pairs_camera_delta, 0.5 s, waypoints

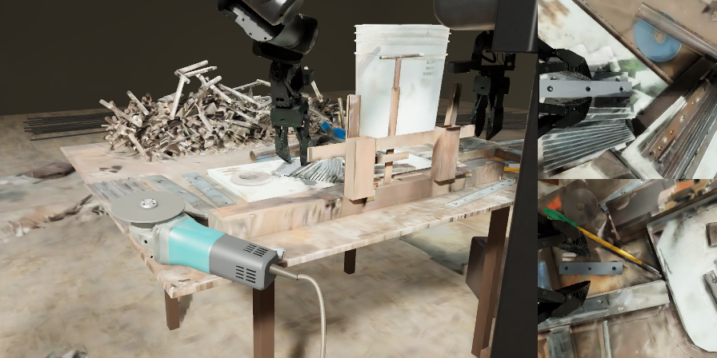R 595 -118 1310, 0 96 29, -15 -29 95, 45. L 68 -42 1206, 13 83 55, 91 12 -40, 30. Camera 350, 0 -96 -29

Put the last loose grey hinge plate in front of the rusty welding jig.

R: position x=+0 y=+0 z=+0 grip=+1 | L: position x=-18 y=-29 z=-30 rotation rx=-0.1 ry=+0.0 rz=+0.0 grip=-12
